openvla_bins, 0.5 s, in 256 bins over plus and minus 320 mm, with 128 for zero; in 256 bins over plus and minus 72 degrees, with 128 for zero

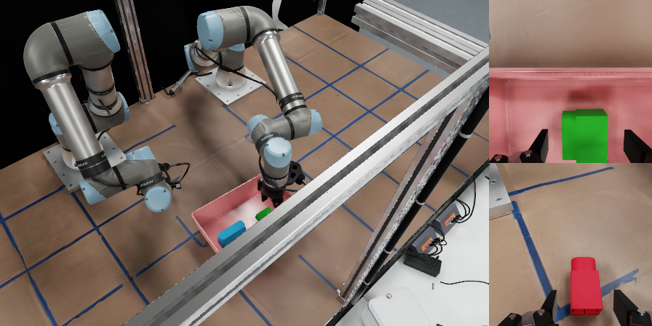R -307 83 1416, -18 -8 98, 97 -18 16, 58. L 94 155 1309, 0 62 79, 58 64 -50, 76. Camera 1172, 1 -64 -77

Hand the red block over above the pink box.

128 128 128 128 128 128 26 128 122 120 128 128 128 221
